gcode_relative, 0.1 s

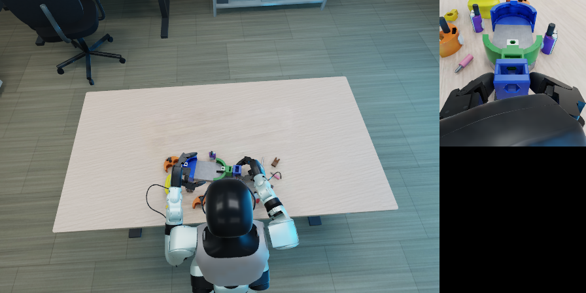R 324 -54 62, 15 87 -48, 99 -16 2, 39, tips -12 57 127, -12 105 125, -47 42 56. L 276 103 224, 29 -96 -5, 88 25 40, 94, tips 19 25 124, 20 135 130, 46 40 54. Camera -112 27 1105, 47 -1 -88, -5 -100 -2

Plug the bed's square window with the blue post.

T1 G91 G1 X0.0 Y0.0 Z0.0 A0.0 B0.0 C-0.3 S0.0
